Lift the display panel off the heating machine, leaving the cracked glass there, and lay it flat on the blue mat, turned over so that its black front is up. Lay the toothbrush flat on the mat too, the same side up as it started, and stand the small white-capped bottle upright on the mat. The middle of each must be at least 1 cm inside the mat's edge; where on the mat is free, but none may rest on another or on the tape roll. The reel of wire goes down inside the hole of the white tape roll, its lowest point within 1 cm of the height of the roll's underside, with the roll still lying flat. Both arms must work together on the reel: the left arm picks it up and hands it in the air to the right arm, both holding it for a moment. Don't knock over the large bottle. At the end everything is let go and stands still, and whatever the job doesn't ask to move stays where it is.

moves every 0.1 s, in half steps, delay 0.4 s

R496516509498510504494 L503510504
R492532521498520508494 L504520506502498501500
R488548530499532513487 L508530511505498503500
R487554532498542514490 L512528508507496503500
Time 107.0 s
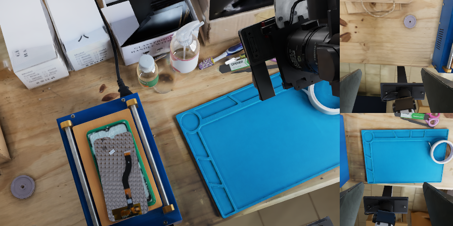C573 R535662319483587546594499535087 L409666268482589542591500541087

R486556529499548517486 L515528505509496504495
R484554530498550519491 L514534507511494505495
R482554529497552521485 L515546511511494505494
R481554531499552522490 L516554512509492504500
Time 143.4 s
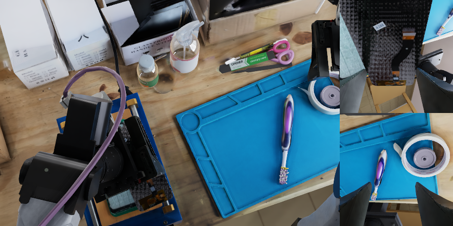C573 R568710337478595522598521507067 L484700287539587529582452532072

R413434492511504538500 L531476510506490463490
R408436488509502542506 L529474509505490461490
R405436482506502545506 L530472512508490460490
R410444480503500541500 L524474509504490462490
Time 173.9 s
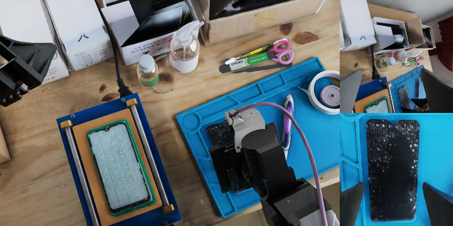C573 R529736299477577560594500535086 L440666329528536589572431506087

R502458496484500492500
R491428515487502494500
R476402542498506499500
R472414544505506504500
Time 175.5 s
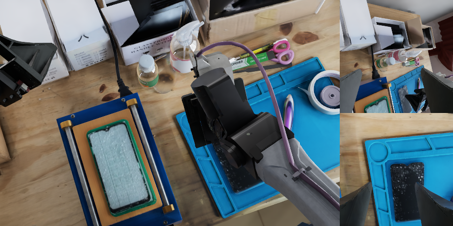C573 R513717317487584553597498526059 L440666329528536589572431506087

R452464550507518508500
R459466545507516508500
R463468540506516507500
R460470539506514507500
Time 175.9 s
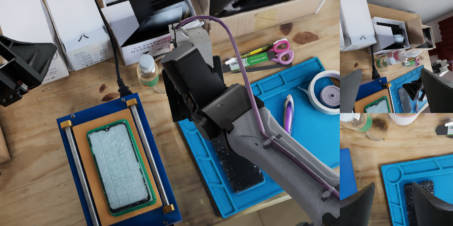C573 R502712327490582556598499519055 L440666329528536589572431506087

R464474534504512506500
R468476529504512506500
R472476527506510507500
R475476526506510507500
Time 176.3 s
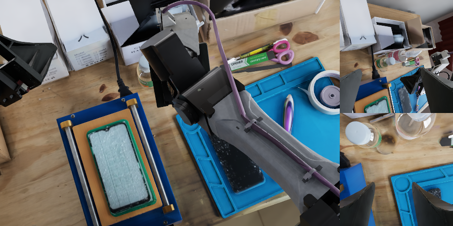C573 R497710332492582557599500514055 L440666329528536589572431506087

R476478527504510506500
R476478527504508506500
R476480524504508506500
R480482519505508504500
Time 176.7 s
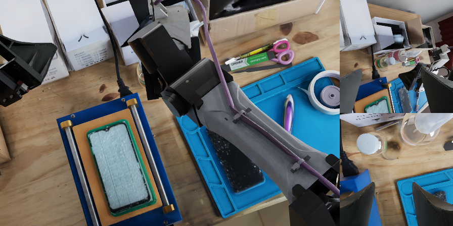C573 R494708334493581558599501512055 L440666329528536589572431506087

R483484517505506504500
R488486516505506504500
R489486515502506505500
R489486515502506505500
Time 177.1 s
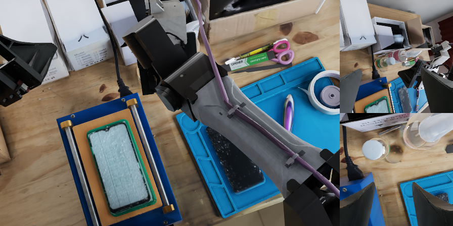C573 R492707335493581558599501510055 L440666329528536589572431506087

R489486515502506505500
R492488512503504504500
R497494507
R498496504
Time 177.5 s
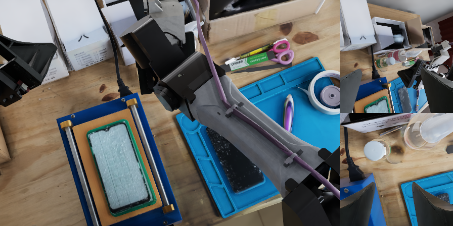C573 R492707336493581558600501510055 L440666329528536589572431506087

hold
hold
hold
hold
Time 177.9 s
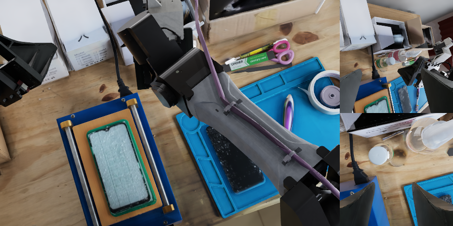C573 R491705337493580559600503508055 L440666329528536589572431506087

R484506515500502500500
R468510527498506499500
R456526537498510499500
R452540541498512499500
R470556535495510496500
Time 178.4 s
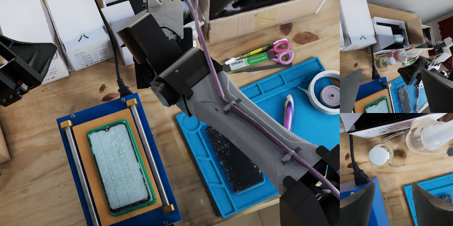C573 R490705338493580559600503507055 L440666329528536589572431506087

R488568530491508491500
R499548517492506494500
R502522510
R504500506
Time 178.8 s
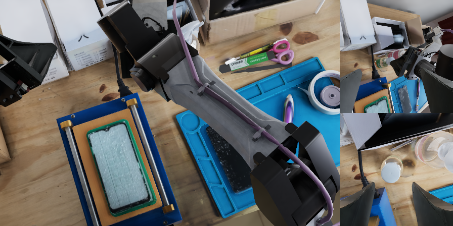C573 R483712345497581558600501503055 L440666329528536589572431506087

R504492506
R505496504
R504496502
R504496502502500501466
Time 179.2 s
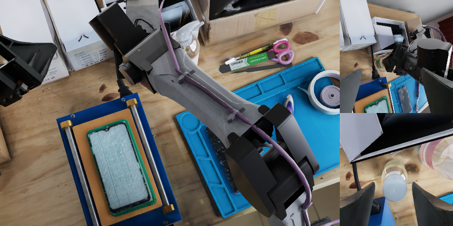C573 R482718346501584555600498501055 L440666329528536589572431506087

R504496502502500501466
R504498502502500501481
R503500499500500500490
R503498499500500500490
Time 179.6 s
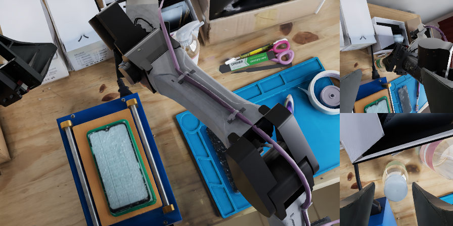C573 R482718346501584555600498501040 L440666329528536589572431506087

R503500499500500500490
R503478499505500504490
R501456498507500508490
R508426493511500510490
R517400488513498510490
R540412472510498507490
